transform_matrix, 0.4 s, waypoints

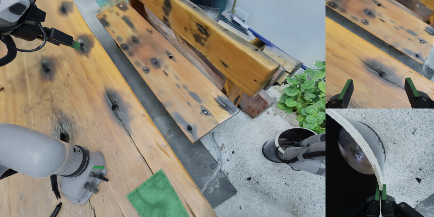R 487 -457 276, 5 -1 -100, -100 -4 -5, 5. L 345 526 1078, 45 -1 -89, -2 -100 0, 91. Camera 76 -6 1404, 36 33 -87, 38 -91 -19
right matrix: 0.037 -0.998 0.048 0.487 -0.999 -0.038 -0.009 -0.457 0.010 -0.048 -0.999 0.276; gripper: 0.005
left matrix: 0.894 -0.024 0.448 0.345 -0.023 -1.000 -0.008 0.526 0.448 -0.003 -0.894 1.078; gripper: 0.091

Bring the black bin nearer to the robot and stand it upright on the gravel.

right matrix: 0.039 -0.998 0.044 0.426 -0.999 -0.039 -0.010 -0.460 0.012 -0.044 -0.999 0.275; gripper: 0.000
